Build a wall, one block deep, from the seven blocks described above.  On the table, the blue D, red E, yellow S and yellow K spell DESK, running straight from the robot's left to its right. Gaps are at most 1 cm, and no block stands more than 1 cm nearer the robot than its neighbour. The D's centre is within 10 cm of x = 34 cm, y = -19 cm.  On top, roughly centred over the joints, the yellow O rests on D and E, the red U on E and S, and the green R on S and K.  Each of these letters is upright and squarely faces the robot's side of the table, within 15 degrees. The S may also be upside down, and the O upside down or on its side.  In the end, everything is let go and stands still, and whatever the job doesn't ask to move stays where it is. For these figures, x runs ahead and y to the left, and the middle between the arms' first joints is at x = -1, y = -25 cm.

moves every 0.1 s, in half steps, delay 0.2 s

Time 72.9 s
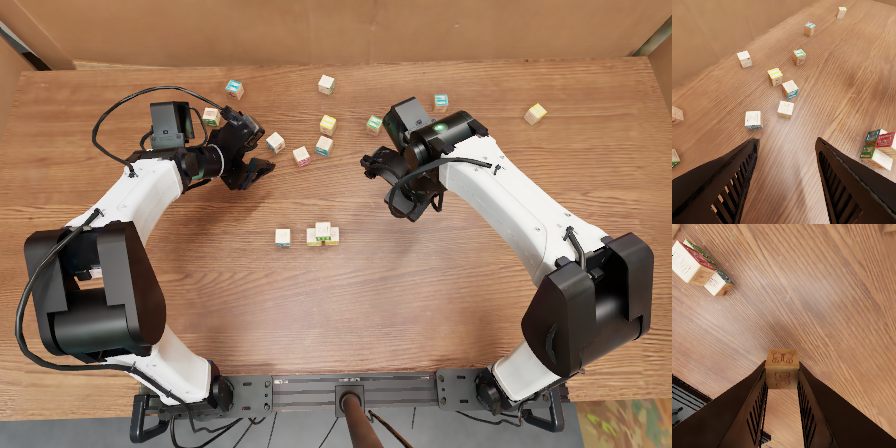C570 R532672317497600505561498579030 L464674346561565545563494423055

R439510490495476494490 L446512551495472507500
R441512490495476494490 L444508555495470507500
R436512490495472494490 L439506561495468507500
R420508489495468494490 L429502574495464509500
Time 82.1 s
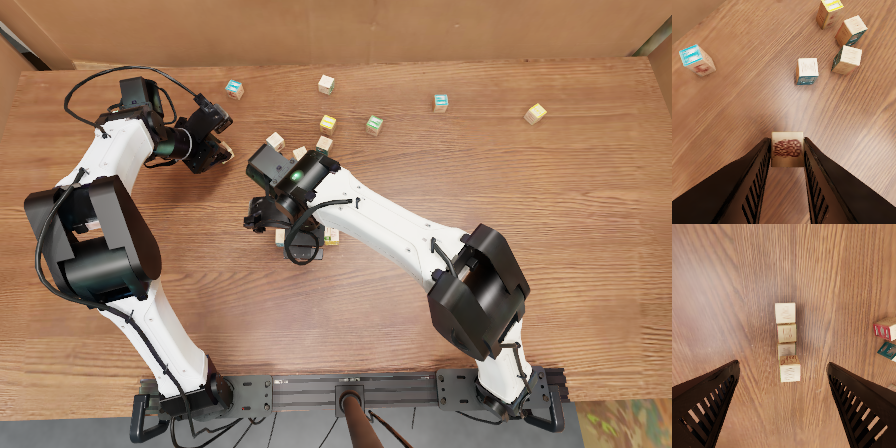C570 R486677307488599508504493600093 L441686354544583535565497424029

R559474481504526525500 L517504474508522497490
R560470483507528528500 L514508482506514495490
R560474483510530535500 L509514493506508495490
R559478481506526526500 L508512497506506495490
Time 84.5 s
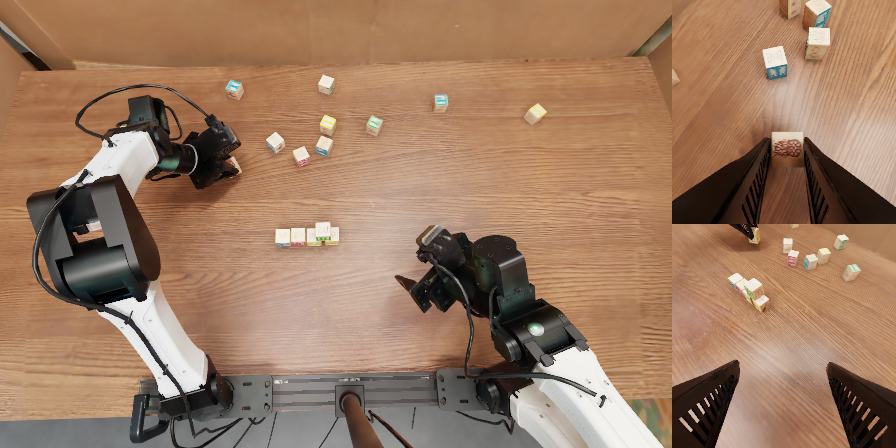C570 R537673292450569553571498570093 L444691349551580531552500415029

R506496495502502509500
R502498496
R502498496
R500496497
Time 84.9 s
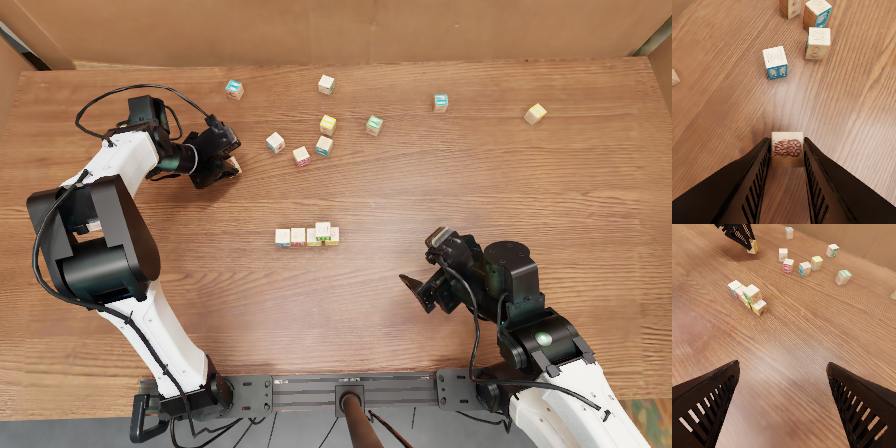C570 R538672292449565555573499569093 L444691349551580531552500415029

R502496499
R502496499
hold
hold
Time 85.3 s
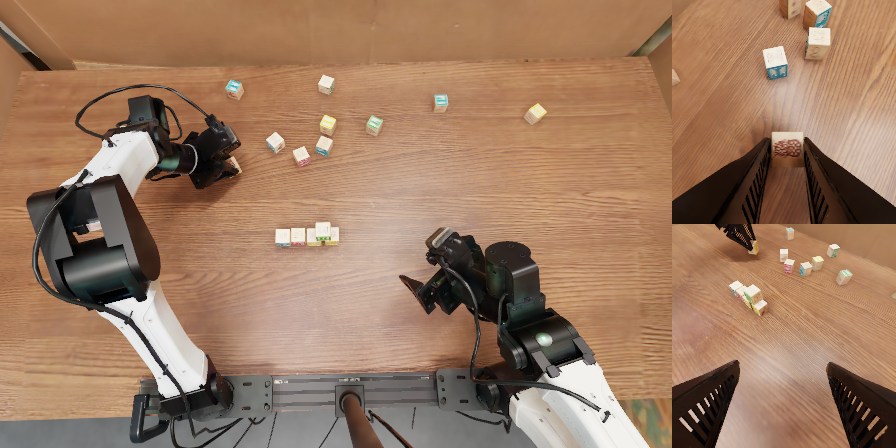C570 R538672291448565555573499569093 L444691349551580531552500415029

hold
hold
hold
L498510501
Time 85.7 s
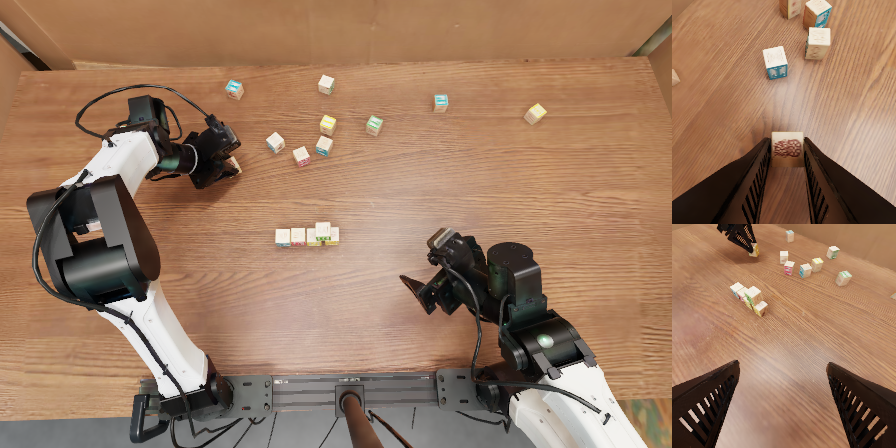C570 R538671291447564556572500569093 L444691349551580531552500415029

L495520504500498500490
L496528501
L499536496
L502534493494498499490
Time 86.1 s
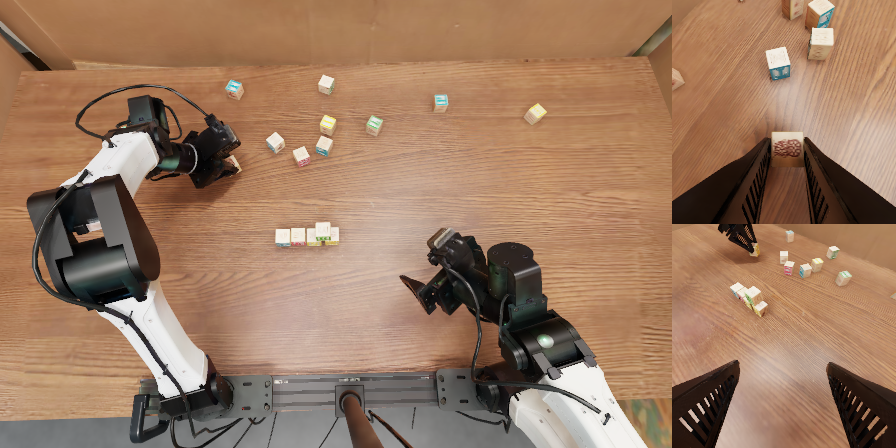C570 R538671291447564556572500569093 L444691350551580533552502415029

L501528494494498499490
L502518496494500499528
L500514497494500499528
L500512497494498499516
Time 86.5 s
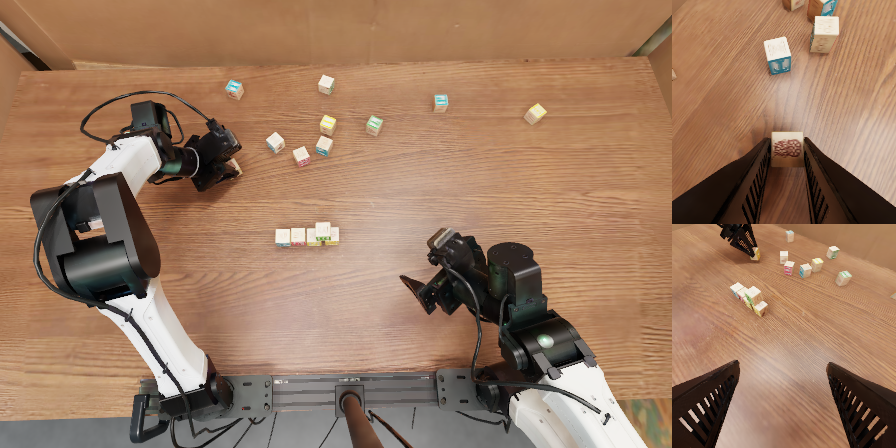C570 R538671291447564556572500569093 L443694350551580533552502415029

L500510497
L500510497
L500508497
L499458508501500502500
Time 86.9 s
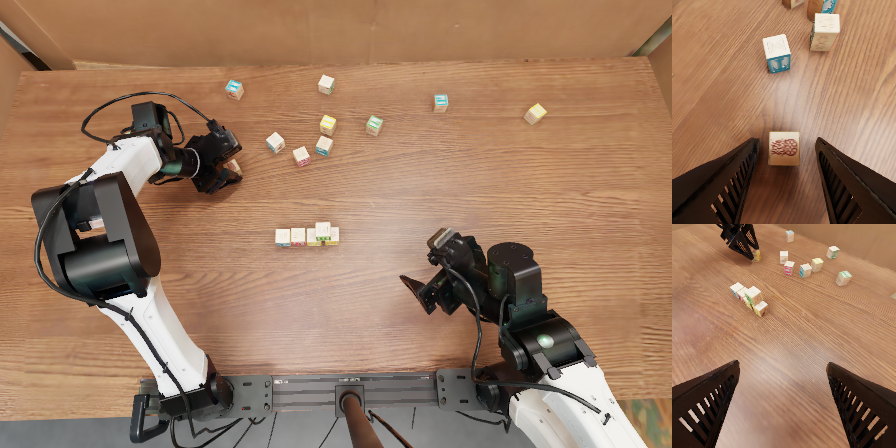C570 R538671291447564556572500569093 L443695349551580532552501415055

L495406519507500502500
L494406531515500503500
L492420535521500504500
L495440522515500503500
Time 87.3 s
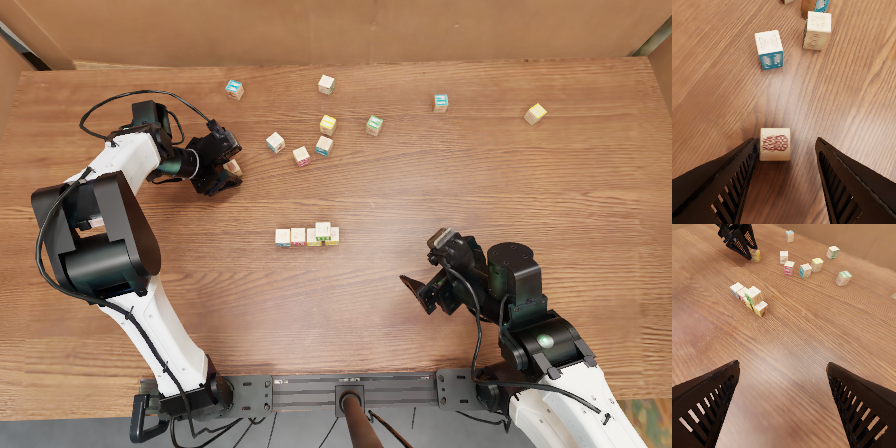C570 R538671291447564556572500569093 L444693348551581528552496415055

L496450518512500503500
L509434521516500500490
L520420522518502496490
L550422524518504488495
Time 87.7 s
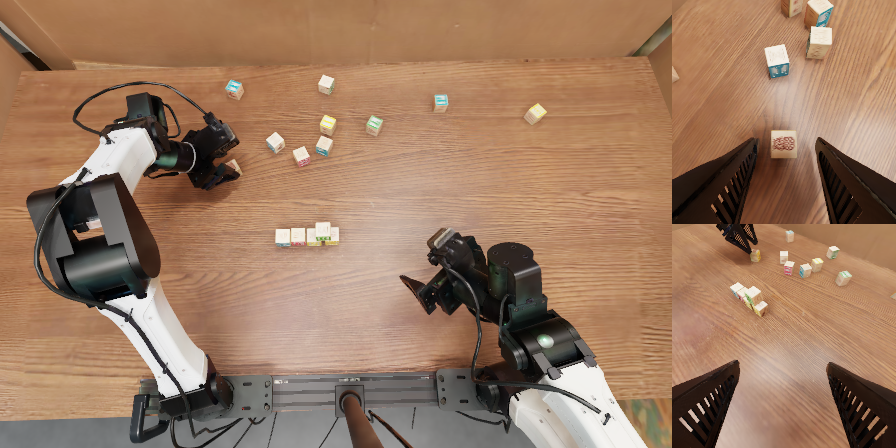C570 R538671291447564556572500569093 L443690349551581529552498415053

L575432524519506479500
L589448522517508476500
L600462510513510472500
L602474503511510468500
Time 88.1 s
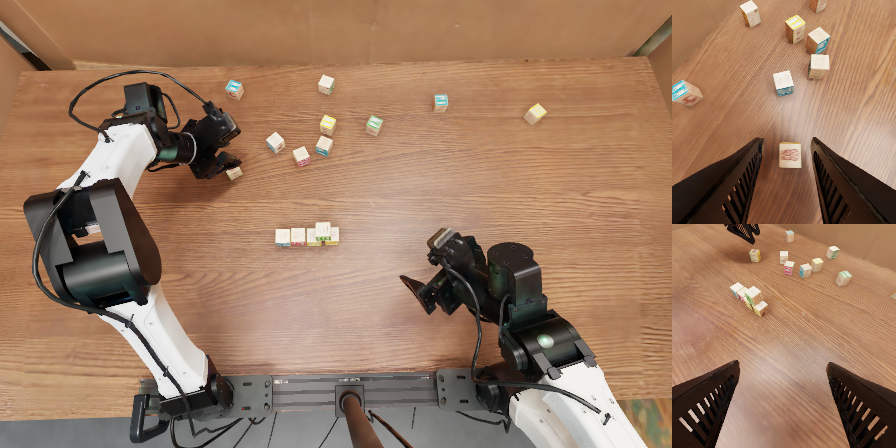C570 R538671291447564556572500569093 L448683353554576536552504414046

L604476499510510467500
L610478497508512465500
L606480495505510465500
L595484491502510468500
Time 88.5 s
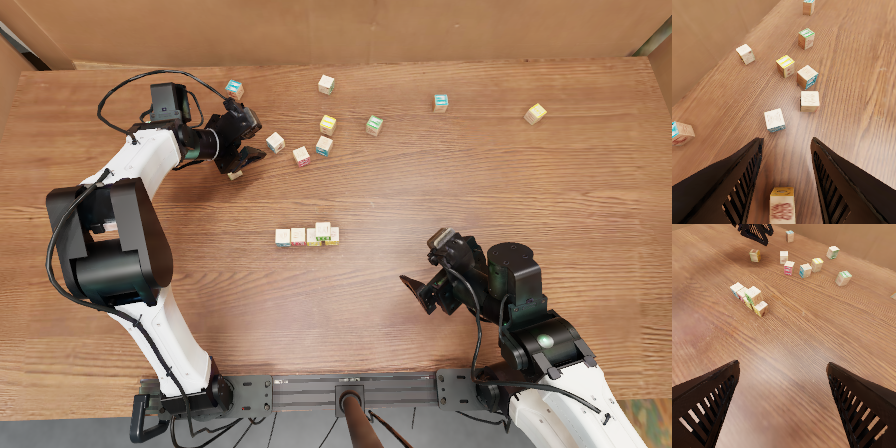C570 R538671291447564556572500569093 L461682357564566539548506413046

L568490487496508475500
L552508485494506482500
L540522489496504485500
L537536486494506487500
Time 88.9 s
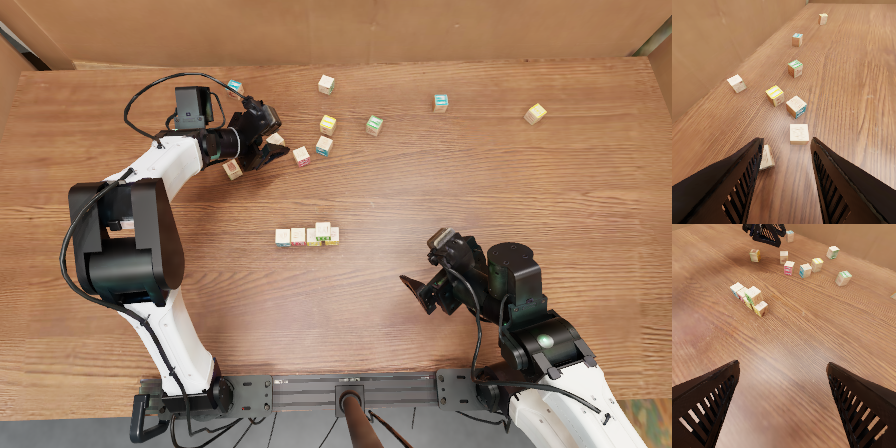C570 R538671291447564556572500569093 L473679358573555540545505411046

L536544481490506487500
L531542481490506490500
L525536480491504492500
L522532483492504493500
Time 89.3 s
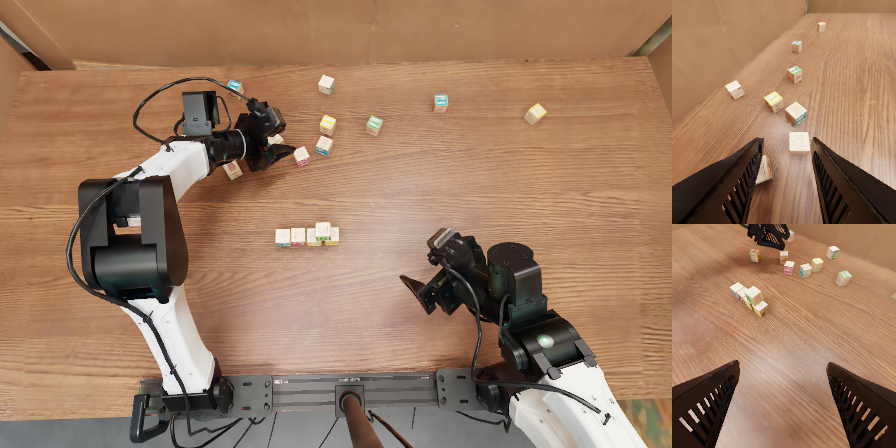C570 R538671291447564556572500569093 L476682359575552541545505411046

L521536481491504495500
L519540482491504495500
L519538482492506496500
L519532482492506496500
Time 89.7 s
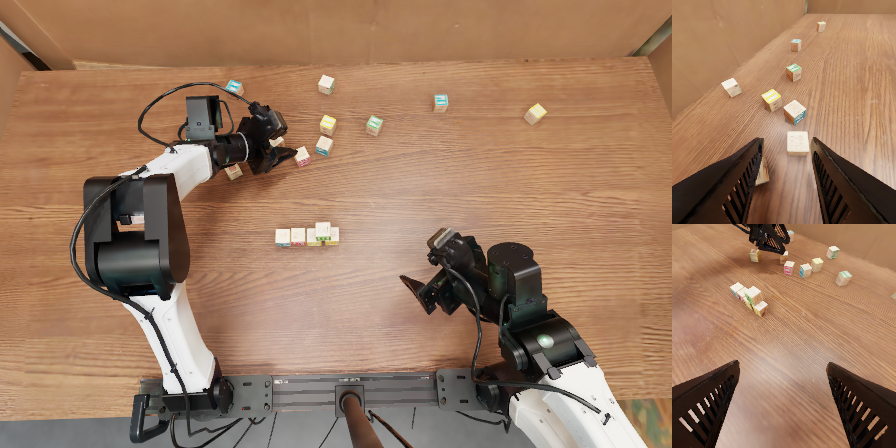C570 R538671291447564556572500569093 L476684359576551541545504411046

L520524484493506495500
L520518484495504497500
L520518484495506497500
L519518482495504497500
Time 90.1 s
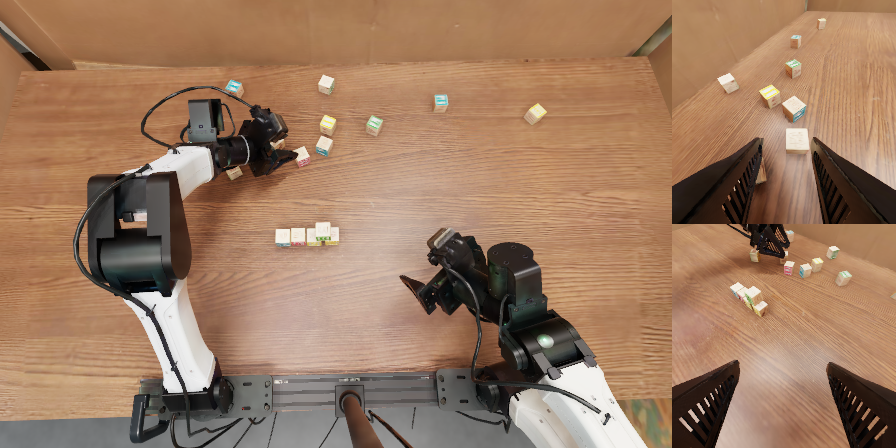C570 R538671291447564556572500569093 L476686359576551540545503411046

L518518484495504497500
L514516486495504497500
L509510493
L505504496
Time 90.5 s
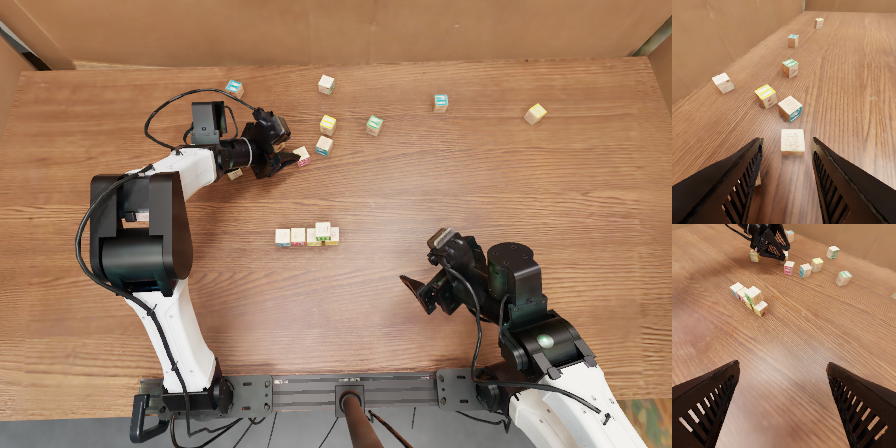C570 R538671291447564556572500569093 L478687358577551539544502410046

hold
hold
hold
hold
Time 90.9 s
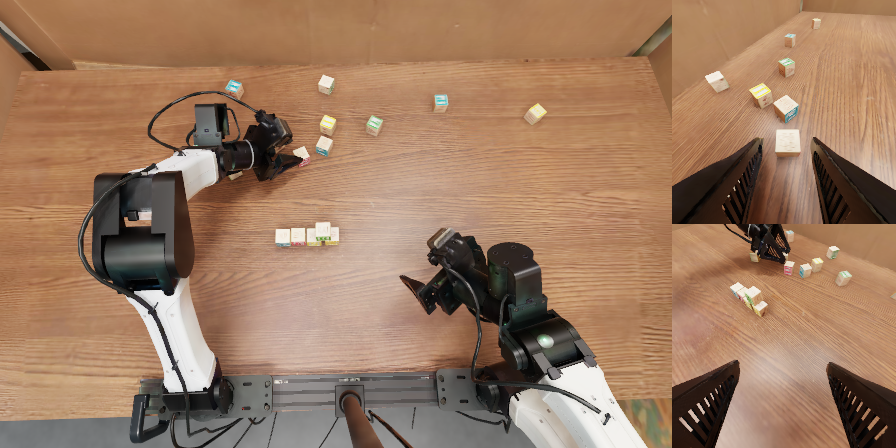C570 R538671291447564556572500569093 L479688357577551538543500410046

L500506500
L503514500
L502522499
L502526499
L500526497
L500524500
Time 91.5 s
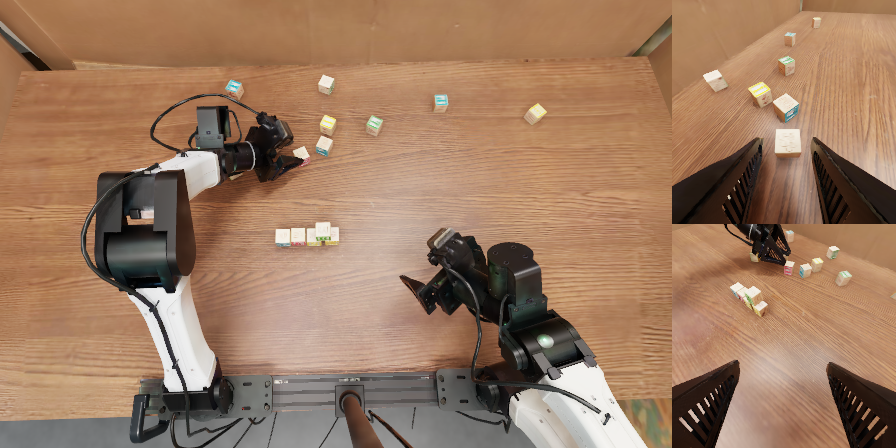C570 R538671291447564556572500569093 L479690357578550538543501410046

L500516500
L500514500
L500514500
L500514500
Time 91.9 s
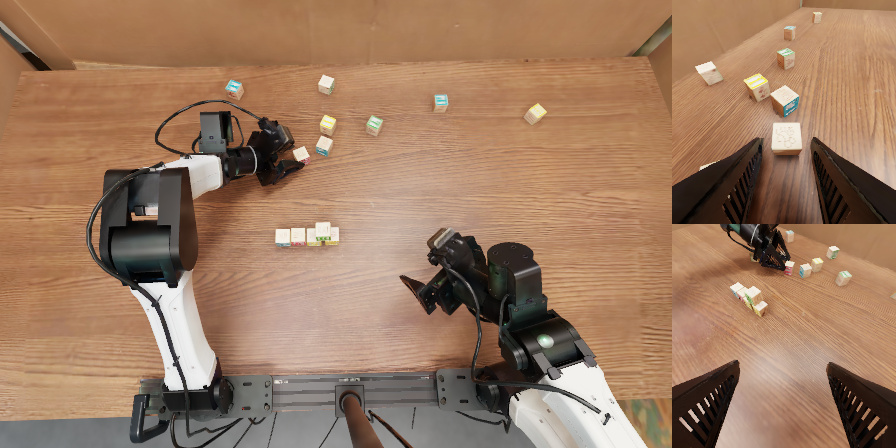C570 R538671291447564556573500569093 L479694357578551537543500410046

L499518498
L499518498
L498514501
L498510501
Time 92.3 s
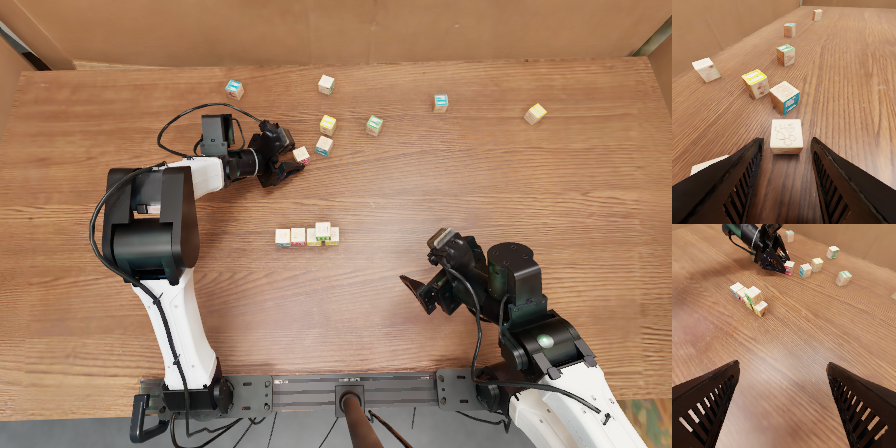C570 R538671291447564556573500569093 L479696357578550538543500410046

L498504501
hold
hold
hold
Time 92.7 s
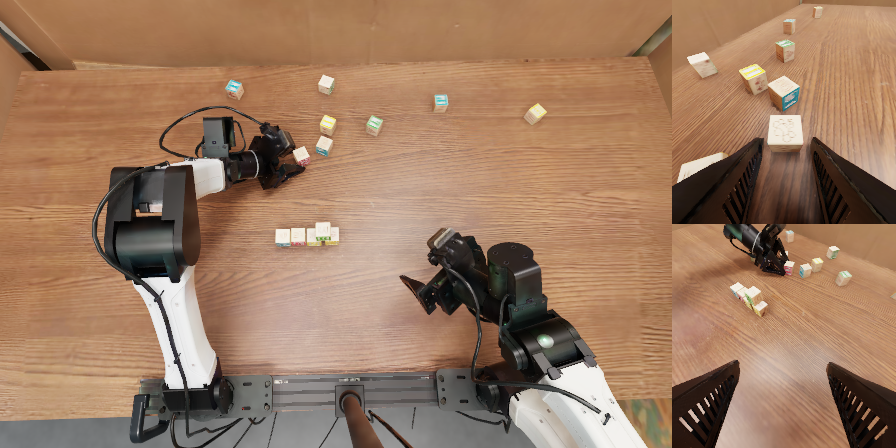C570 R538671291447564556573500569093 L479698356578551537543500410046

L498500501502500499474
L498500501502500499474
L500502500500500500488
L499502498500500500491
L499502498500500500491
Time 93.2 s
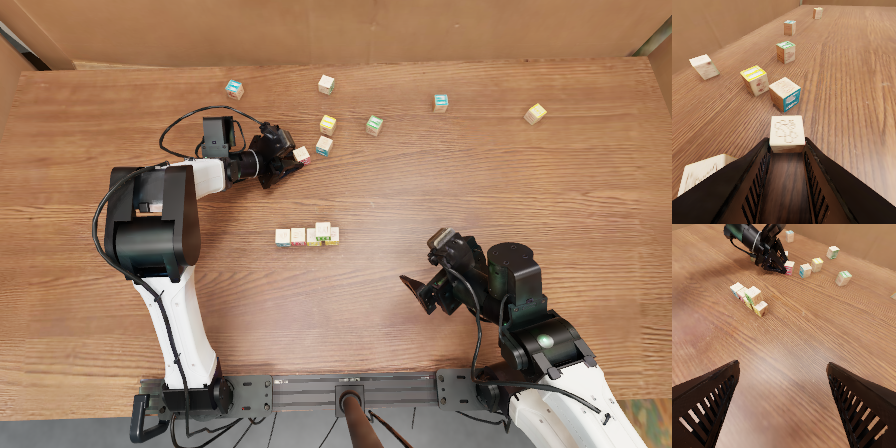C570 R538671291447564556573500569093 L479698357578550538543501410029

L499502498500500500491
L499454508503500500490
L498406517507500499490
L496406521508500501490
L496412531517498502490
L496424534520498502490
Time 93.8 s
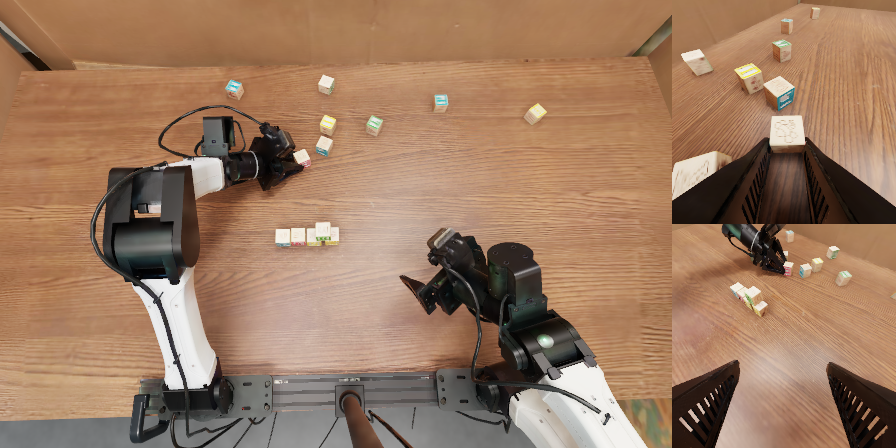C570 R538671291447564556573500569093 L480697355578551535543496410029

L497436528517498502490
L497414525515500503490
L497390522515500506490
L499388511515502519490
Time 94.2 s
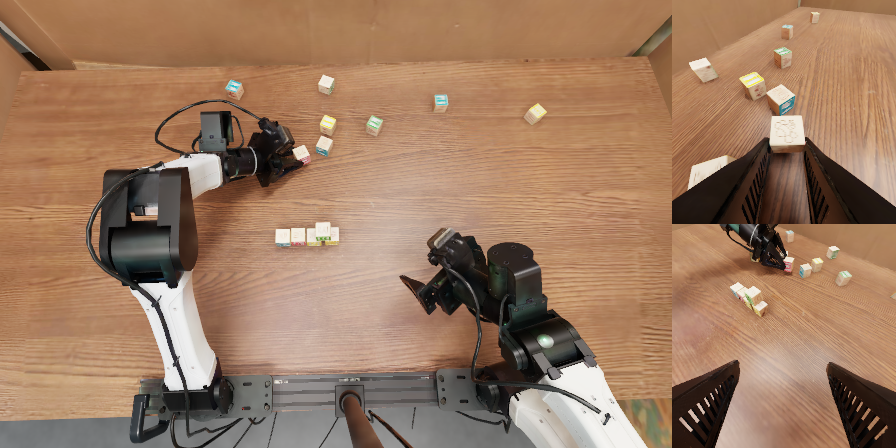C570 R538671291447564556573500569093 L480693355578551535543496410029

L500402497514504530490
L504432482511508543490
L504452476509512549490
L499462476509512554490
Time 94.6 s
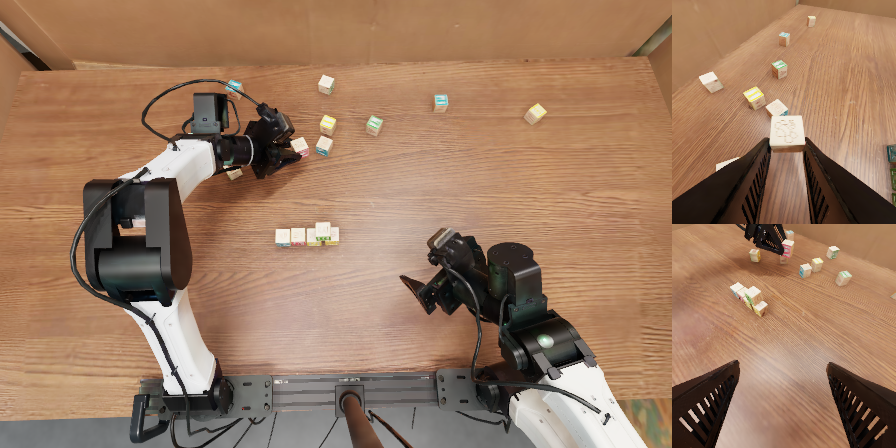C570 R538671291447564556573500569093 L480682353575558531542495409029

L495464478512512557490
L493462478512512560490
L490460477510512558490
L490462477510512558490
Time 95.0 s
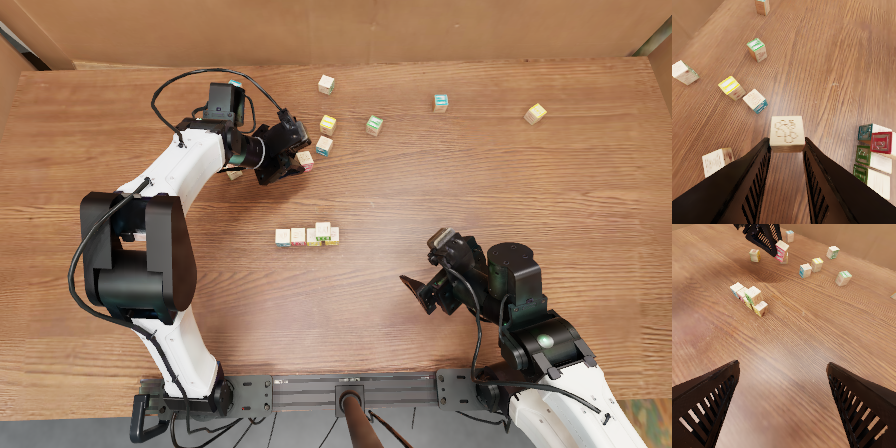C570 R538671291447564556573500569094 L482680343561577521535498406029

L487462477508512558490
L487462477508512558490
L487462477508512558490
L486460476508510558490
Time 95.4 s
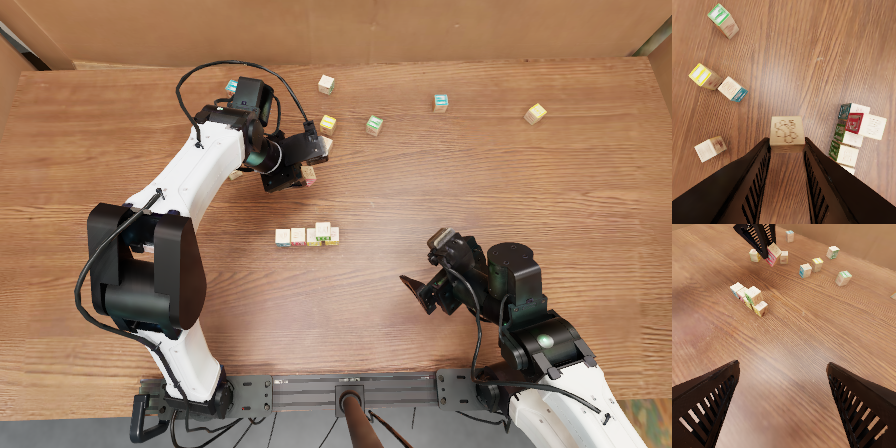C570 R538671291447564556573500569094 L483678335539591511527500404029

L486460476506510556490
L486458476508508555490
L484460477508508555490
L484464474504506556490
